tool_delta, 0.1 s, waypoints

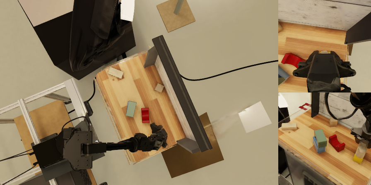R 87 1165 -56, 33 92 20, 51 0 -86, 28. Camera 1220, 0 100 9, 100 0 0

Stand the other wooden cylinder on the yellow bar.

R498502500499500501490
